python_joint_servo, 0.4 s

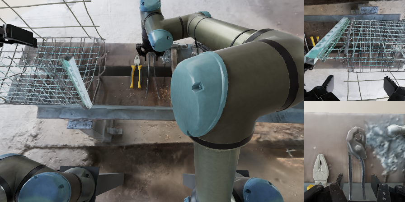R joints 107 -55 87 -122 -90 -162, 602 20 44, -1 -1 -100, 0 -100 1, 53. L joints 71 -126 113 -103 -83 -15, 372 357 413, 45 -1 -89, 2 100 0, 88. Camera 73 -2 763, 38 2 -93, 2 -100 -1
right.servo_j([1.868, -0.955, 1.524, -2.136, -1.570, -2.829])
right.gripper.move(0.053)
left.servo_j([1.246, -2.207, 1.974, -1.805, -1.447, -0.263])
left.gripper.move(0.088)

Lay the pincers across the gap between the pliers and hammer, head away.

right.servo_j([1.869, -1.080, 1.412, -1.907, -1.569, -2.829])
right.gripper.move(0.054)
